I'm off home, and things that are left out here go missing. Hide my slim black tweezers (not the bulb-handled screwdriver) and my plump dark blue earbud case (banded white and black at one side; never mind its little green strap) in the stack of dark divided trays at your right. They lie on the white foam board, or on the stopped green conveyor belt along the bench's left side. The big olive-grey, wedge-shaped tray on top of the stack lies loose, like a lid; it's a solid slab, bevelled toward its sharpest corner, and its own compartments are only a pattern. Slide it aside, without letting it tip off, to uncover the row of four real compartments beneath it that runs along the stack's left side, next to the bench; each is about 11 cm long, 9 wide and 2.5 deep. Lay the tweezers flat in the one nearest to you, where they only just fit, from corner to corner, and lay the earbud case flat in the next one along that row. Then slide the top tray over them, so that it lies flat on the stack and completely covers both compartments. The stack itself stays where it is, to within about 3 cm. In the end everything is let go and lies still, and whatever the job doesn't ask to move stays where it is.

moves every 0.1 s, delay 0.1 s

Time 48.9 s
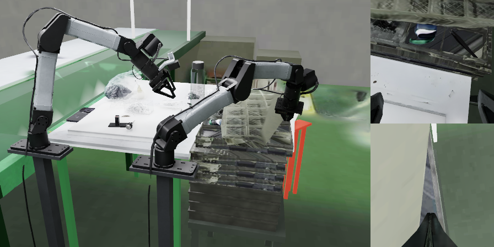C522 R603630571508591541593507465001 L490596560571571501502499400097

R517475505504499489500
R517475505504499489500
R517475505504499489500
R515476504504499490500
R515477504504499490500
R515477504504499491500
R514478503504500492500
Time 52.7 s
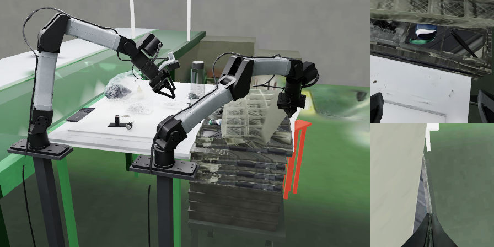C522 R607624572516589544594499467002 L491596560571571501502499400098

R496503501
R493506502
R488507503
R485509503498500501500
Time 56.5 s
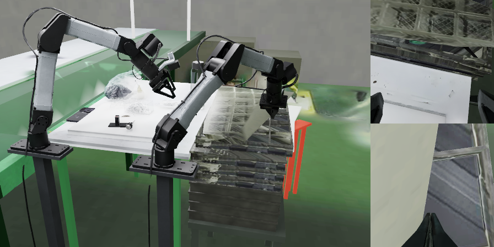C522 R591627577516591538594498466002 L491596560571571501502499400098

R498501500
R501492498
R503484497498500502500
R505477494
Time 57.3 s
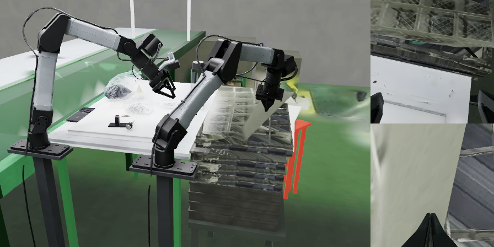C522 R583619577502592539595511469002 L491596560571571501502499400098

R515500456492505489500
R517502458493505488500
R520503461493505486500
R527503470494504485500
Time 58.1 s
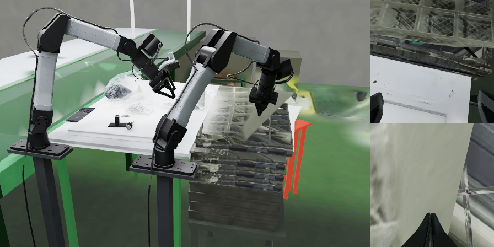C522 R574619565498594535594513468002 L491596560571571501502499400098

R538529486494504485500
R537529486493504486500
R535528486493504487500
R529529487492504489500
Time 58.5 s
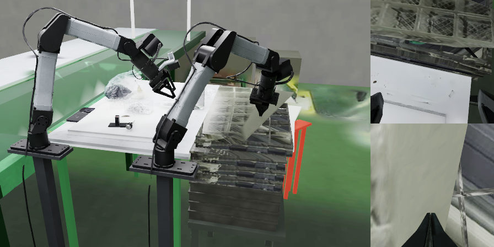C522 R576620565502593537594511468002 L491596560571571501502499400098

R522530487492504489500
R516531487491504490500
R511531488490504491500
R506532487489504493500
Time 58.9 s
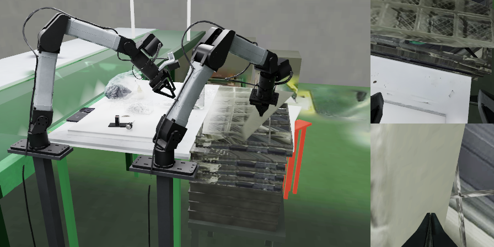C522 R576620565506592539595508468002 L491596560571571501502499400098

R502532487488504494500
R500532487488504496500
R499532487488504498500
R497532487488503500500
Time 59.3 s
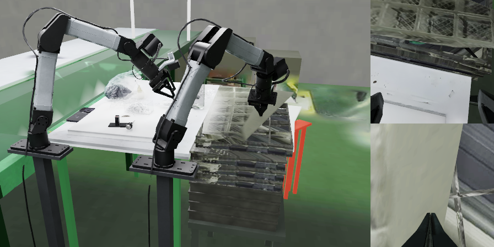C522 R576620565512591539594502467002 L491596560571571501502499400098

R494532487488503501500
R491532487488503501500
R489532487488503502500
R490532487488503502500
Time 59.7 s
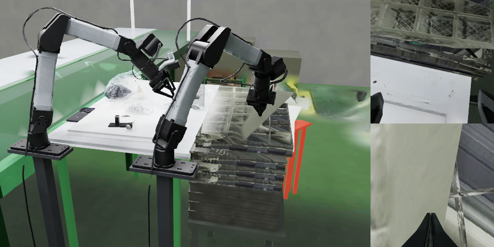C522 R574619565514591539594500467002 L491596560571571501502499400098

R494533487488503503500
R496533486488503502500
R497533486489502502500
R497533486489502502500
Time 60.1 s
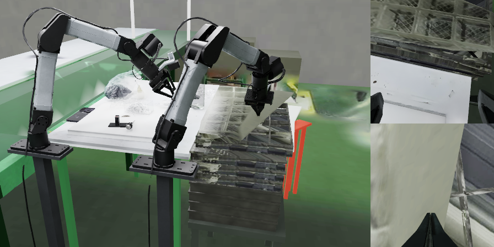C522 R573619565514591538594500466002 L491596560571571501502499400098

R497533486488502503500
R497533486488502503500
R497533486488502503500
R497533486488502503500
R497533486488502503500
R497533486488502503500
R497533486488502503500
R497533486488502503500
R497533486488502503500
R500500500500500500500
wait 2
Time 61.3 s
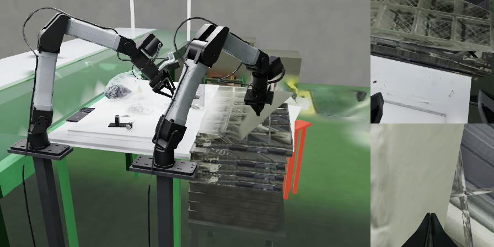C522 R572619565511591540594502467002 L491596560571571501502499400098

R505504498
R510506497497502496500
R511506497497502496500
R510506497497502496500
R517504495492503496500
R523502492487505496500
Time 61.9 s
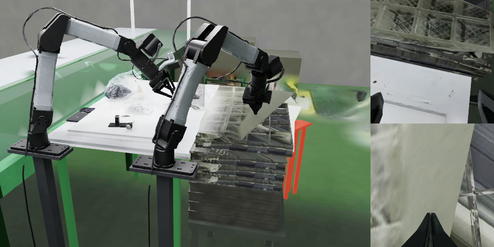C522 R571618566510591540595504468002 L491596560571571501502499400098

R530503489487505496500
R535505484489505495500
R537506481493505495500
R539506479496504495500
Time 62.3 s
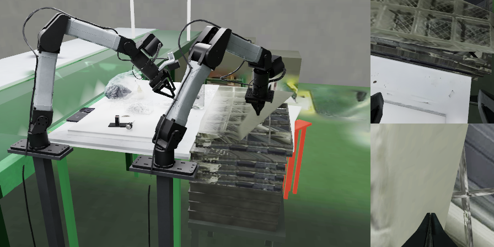C522 R574620566509595531594502467002 L491596560571571501502499400098

R535505482497503494500
R530501486498503493500
R525500493499502492500
R524503496500501492500
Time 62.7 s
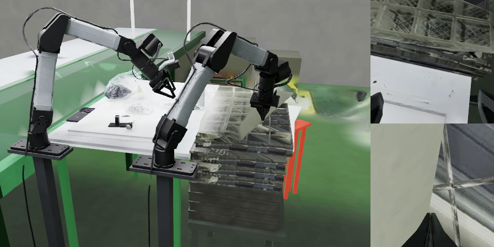C522 R577623561508596527593503464002 L491596560571571501502499400098

R524507497501501492500
R523511496500501492500
R522511496500502492500
R521509495500502493500
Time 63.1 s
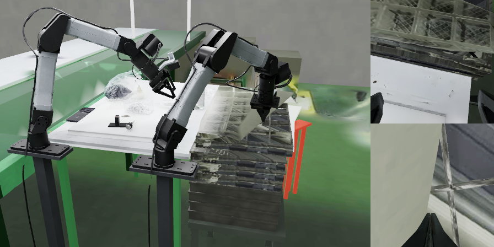C522 R578625561509596527594501465002 L491596560571571501502499400098

R520509496500501494500
R520509496501501494500
R519510496501501494500
R519510496501501494500
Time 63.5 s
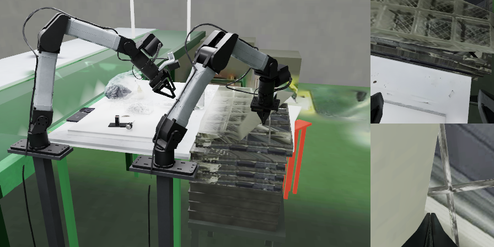C522 R578628561509596527594501465002 L491596560571571501502499400098

R519507497501501495500
R518504497501501495500
R518503497501501495500
R517501497501501495500
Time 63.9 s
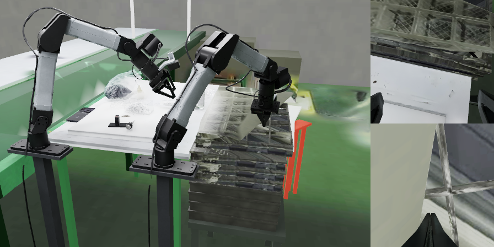C522 R579629561510596526593500465002 L491596560571571501502499400098

R517501497501501495500
R517501497501501495500
R516500497501501495500
R513499499501501496500
R511497498501501497500
